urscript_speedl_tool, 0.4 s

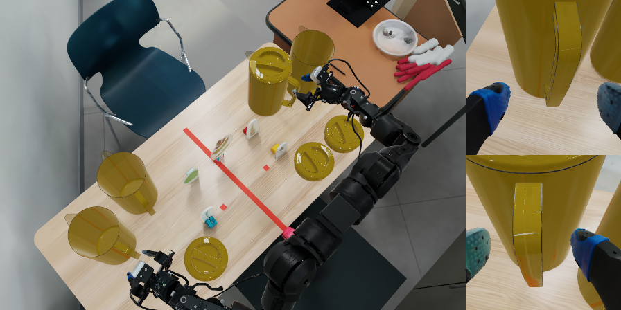R 222 1185 717, -77 40 50, 54 -1 84, 57. L -272 1181 129, -75 43 50, 53 -4 85, 63. Camera 1415, 0 93 36, 100 0 0

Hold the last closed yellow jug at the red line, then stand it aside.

speedl(in_tool([0.000, 0.000, 0.071, 0.00, -0.15, 0.00]), a=5) # right
rq_move(107) # right
speedl(in_tool([0.000, 0.000, 0.000, 0.00, 0.00, 0.00]), a=5) # left
rq_move(80) # left
